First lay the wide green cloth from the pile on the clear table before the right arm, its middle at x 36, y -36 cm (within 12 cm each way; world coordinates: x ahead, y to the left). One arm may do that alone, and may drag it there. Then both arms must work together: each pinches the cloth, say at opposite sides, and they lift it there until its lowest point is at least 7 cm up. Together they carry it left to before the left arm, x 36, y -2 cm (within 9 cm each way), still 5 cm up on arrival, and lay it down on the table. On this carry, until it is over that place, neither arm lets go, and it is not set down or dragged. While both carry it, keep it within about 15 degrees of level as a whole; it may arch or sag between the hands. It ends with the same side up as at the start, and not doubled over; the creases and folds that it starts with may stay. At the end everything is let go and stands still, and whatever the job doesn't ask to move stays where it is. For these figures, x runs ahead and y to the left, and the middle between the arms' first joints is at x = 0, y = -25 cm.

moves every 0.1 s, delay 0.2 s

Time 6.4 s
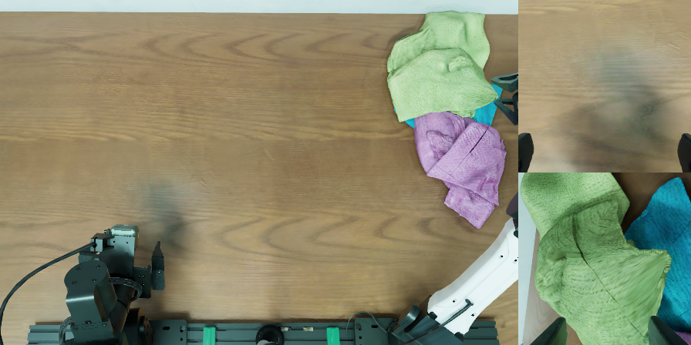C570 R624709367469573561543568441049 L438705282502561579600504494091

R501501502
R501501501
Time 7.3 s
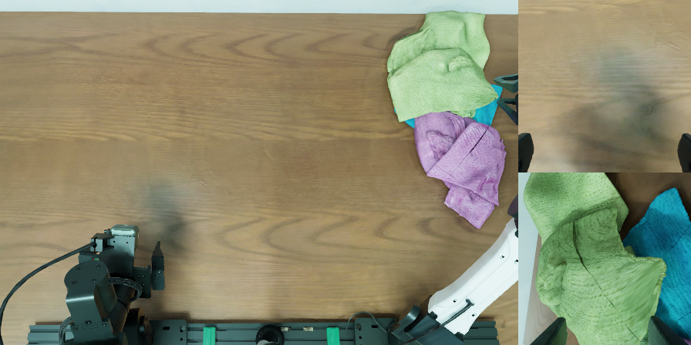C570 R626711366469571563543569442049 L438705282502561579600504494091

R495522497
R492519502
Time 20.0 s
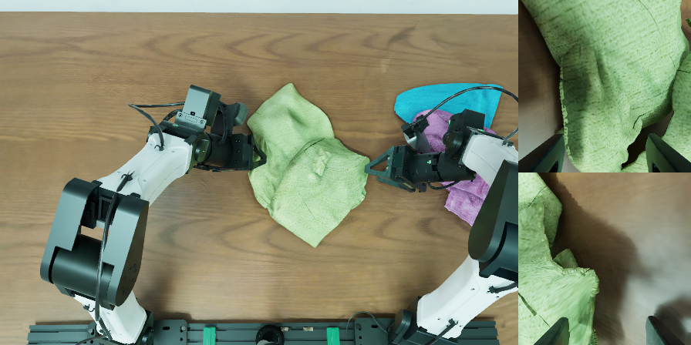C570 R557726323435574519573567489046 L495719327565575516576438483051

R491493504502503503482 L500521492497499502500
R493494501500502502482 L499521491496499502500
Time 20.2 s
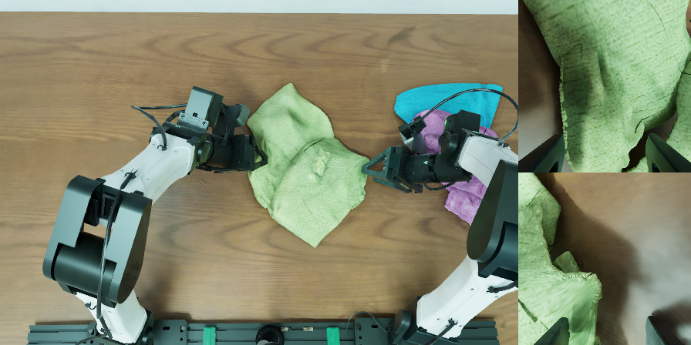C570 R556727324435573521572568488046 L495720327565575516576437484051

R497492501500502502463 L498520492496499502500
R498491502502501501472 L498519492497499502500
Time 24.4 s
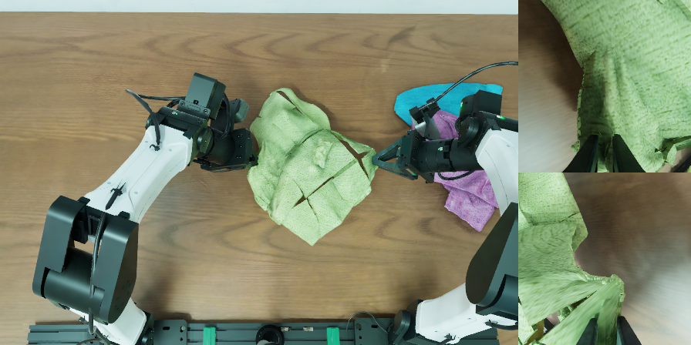C570 R554702322433571522571570489010 L494707323560579511580440491010

R505453510505501499491 L503432509511502496492
R505460511506501499491 L504437510513502495492
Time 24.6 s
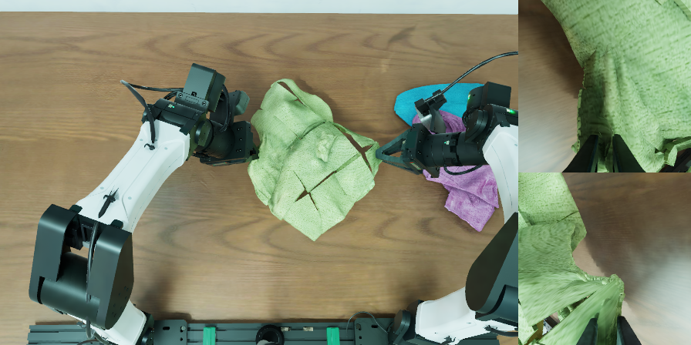C570 R554696323433571523570570489010 L494701323560579511580441491010

R504470509505500499491 L503444508513502495492
R504483507503500499491 L502457506511502496492
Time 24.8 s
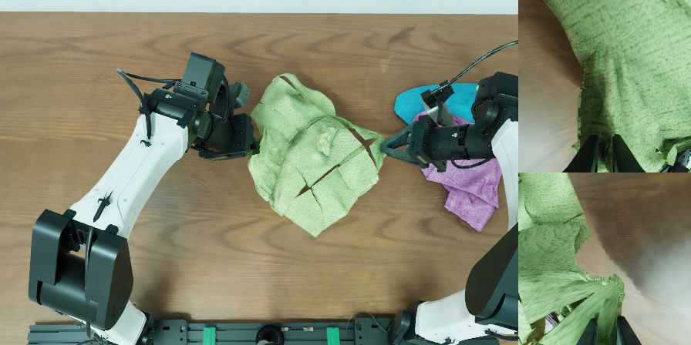C570 R554689323433571524570570490010 L495695324560579511580441491010

R504491507 L502465505510502496492
R504495507 L502468505510502496492
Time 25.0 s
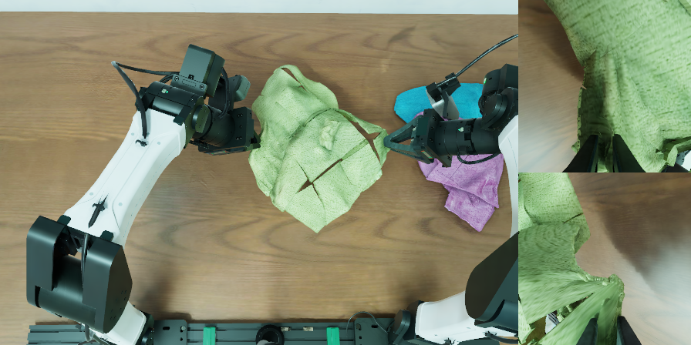C570 R554685324433570525571570490010 L495691325560579512580440490010

R504495507 L502469504510502496492
R504496507 L502469504510502496492
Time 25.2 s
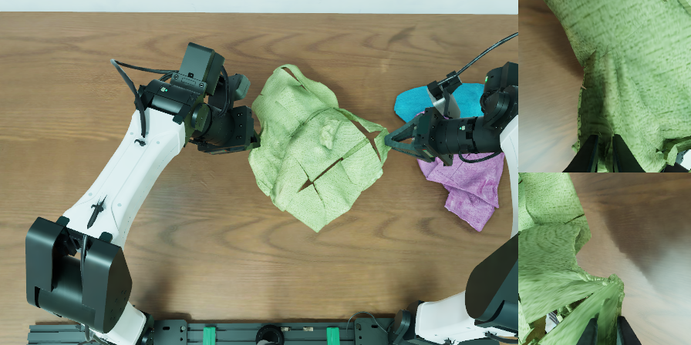C570 R554684324433570525571570491010 L495691325560579512580441490010

R504496507 L502469504510502496492
R504496506 L502469504510502496492
R504496507 L502469505510501496492
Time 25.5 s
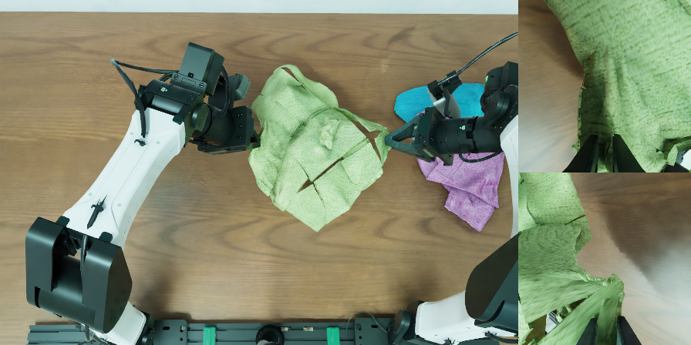C570 R554684324433570525571570491010 L495691325560579512580441490010

R504496506 L502473504509501496492
R504496506 L501483502505501497492
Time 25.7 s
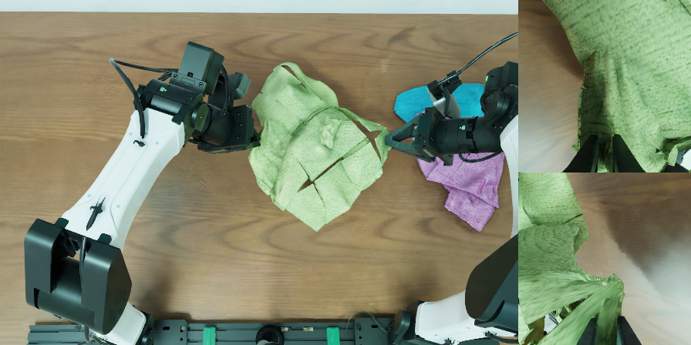C570 R554684324433570525571570491010 L495689325561578514579440488010

R504496507 L501491502503501498492
R504496507 L501493502
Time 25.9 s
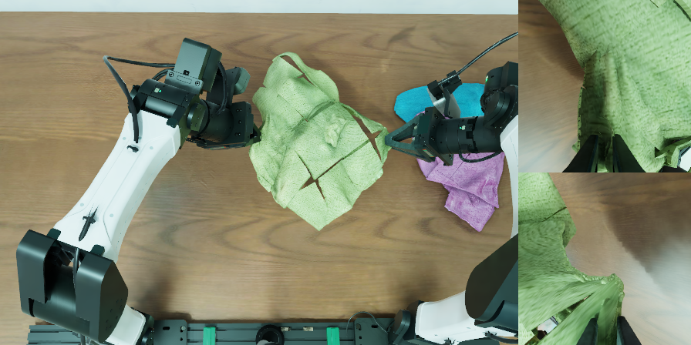C570 R554684324433570525571570491010 L495685325562577516579440486010

R504496507 L501493502
R504496506 L501493502
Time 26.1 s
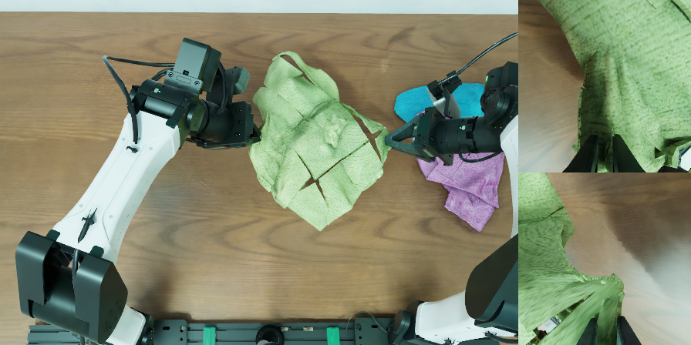C570 R554684324433570525571570491010 L495685325562577517579440485010

R504496506 L501493502
R503498505 L501493502
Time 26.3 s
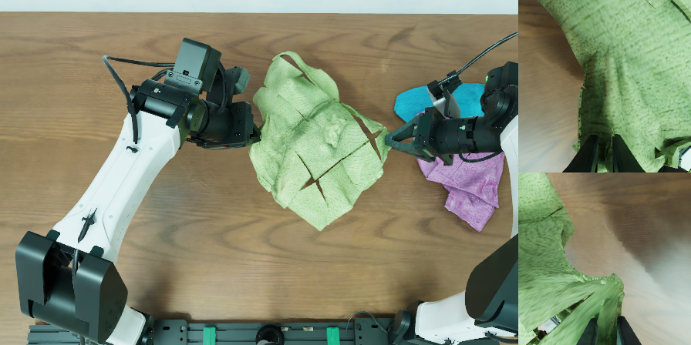C570 R554684324433570525571570491010 L495685325562577517579440485010

R503499505 L501493502
R503499505 L501493502
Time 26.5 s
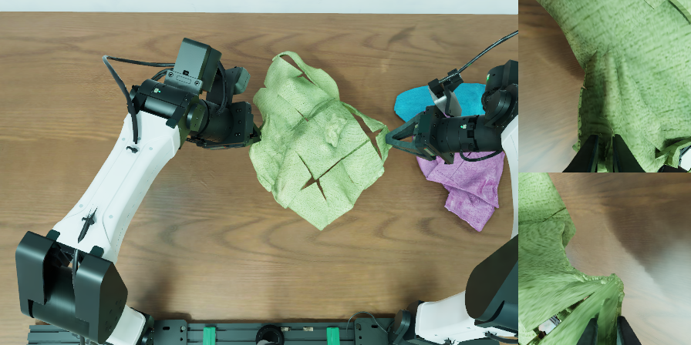C570 R554683324433570525571570492010 L495685325562577517578440485010

R503499505 L501495502
R503499505 L500496501
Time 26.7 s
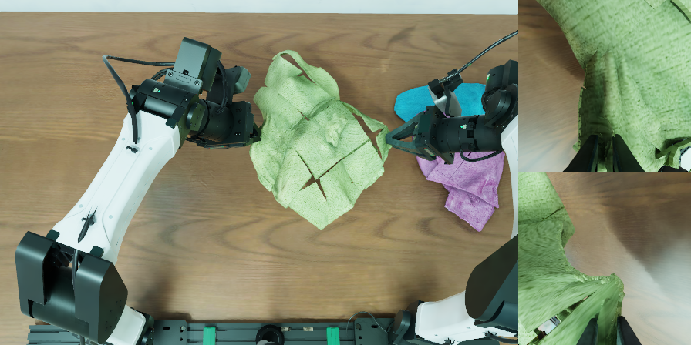C570 R554683324433570525571570492010 L495684326562576517578440484009

R503499505 L500498501
R502500504 L500498501
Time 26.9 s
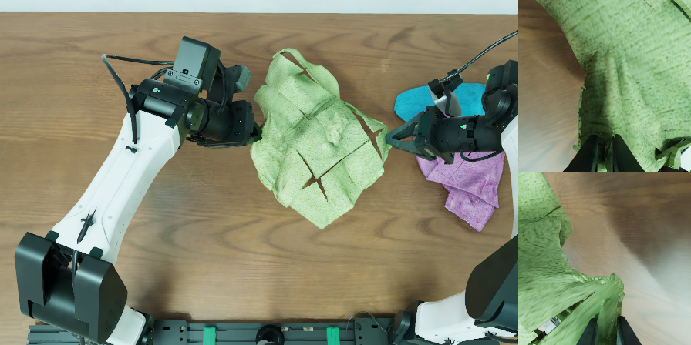C570 R554683324434570526571570492010 L496684326563576517578439484009

R502502502 L500498501
R502503501 L500498501
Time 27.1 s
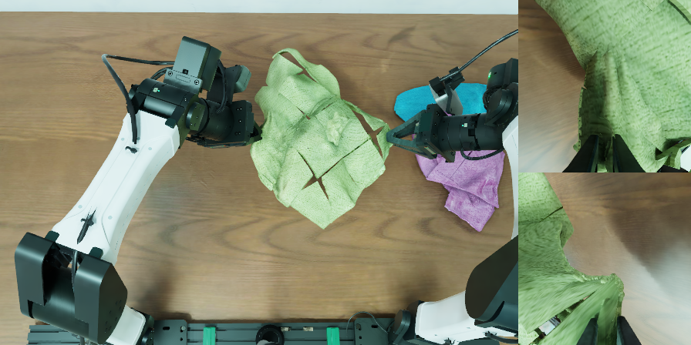C570 R554682325434570526571570493010 L496684326563576517578439484009

R501503501 L499498501
R501503501 L499498501
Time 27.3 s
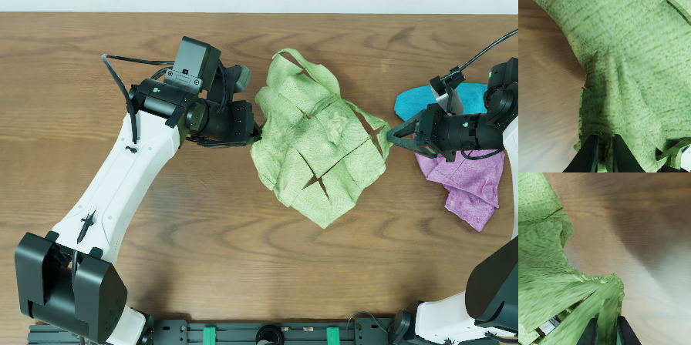C570 R555682325434570527571570493010 L496684326563576517578439484009

R501503501
R501503501
R501503501
